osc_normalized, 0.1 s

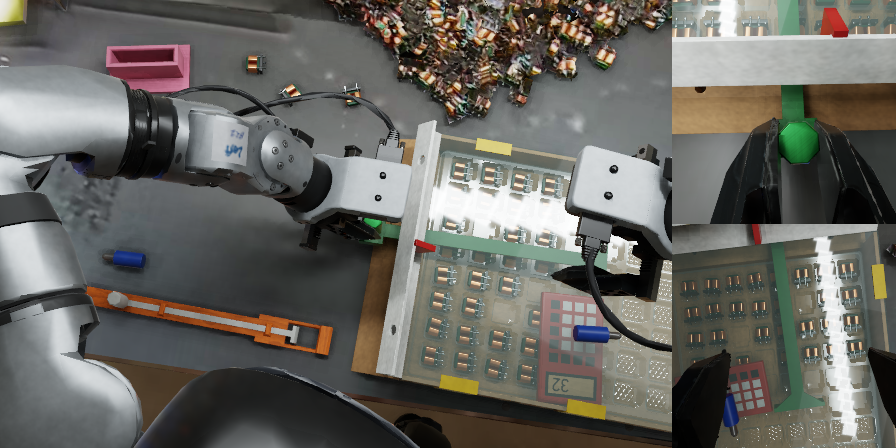R 312 -99 142, -11 48 -87, 98 21 -1, 79. L 259 58 50, 16 -59 -79, -96 -28 1, 18. Camera 100 17 724, 20 11 -97, 47 -88 0

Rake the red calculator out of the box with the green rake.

[0.000, 0.000, 0.000, 0.000, 0.000, 0.000, -1.00, -0.002, -0.002, 0.000, 0.003, 0.001, 0.008, 1.00]
